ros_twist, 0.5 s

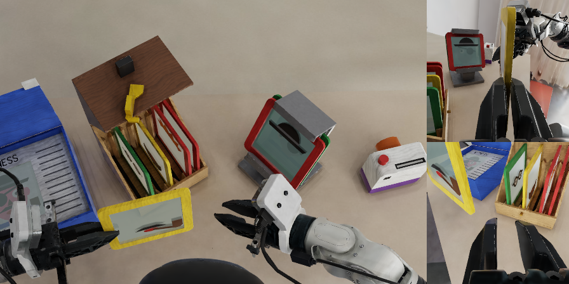R 250 -7 147, 33 87 -38, 91 -40 -14, 18. L 197 143 188, 34 -94 2, -93 -34 13, 5. Camera -3 -3 859, 45 3 -89, 7 -100 1

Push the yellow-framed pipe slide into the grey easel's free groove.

right_twist: {linear: {x: -0.071, y: -0.106, z: 0.047}, angular: {x: 0.21, y: -0.04, z: 0.83}}
right_gripper: {position: 0.024}
left_twist: {linear: {x: 0.000, y: -0.095, z: -0.045}, angular: {x: 0.24, y: 0.04, z: -0.48}}
left_gripper: {position: 0.000}
